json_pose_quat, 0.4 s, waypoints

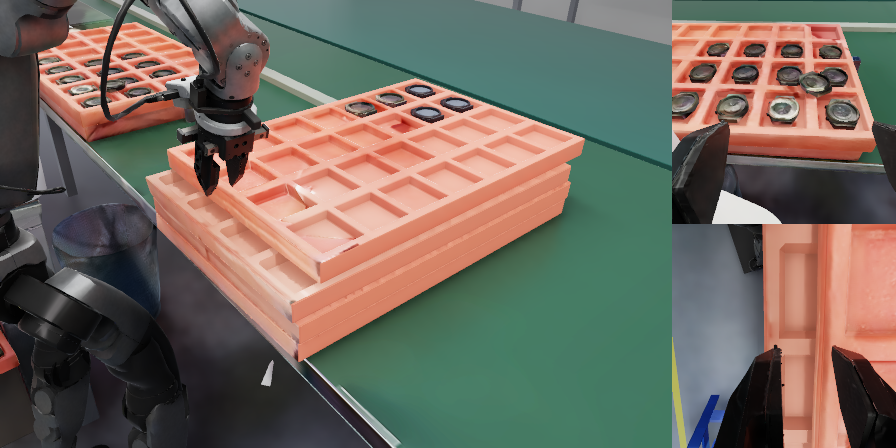R 45 -372 134, 10 29 -95, 95 -31 1, 26. L 164 216 164, 93 -24 -27, -25 -97 -1, 80. Camera -396 -799 460, 72 44 -53, 53 -85 1
{"right": {"position": [0.045, -0.372, 0.134], "rotation": [0.087, -0.801, -0.579, -0.125], "gripper": 0.026}, "left": {"position": [0.164, 0.216, 0.164], "rotation": [0.072, 0.790, -0.103, 0.599], "gripper": 0.080}}

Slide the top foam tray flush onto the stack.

{"right": {"position": [0.053, -0.398, 0.133], "rotation": [0.061, -0.807, -0.581, -0.092], "gripper": 0.027}}
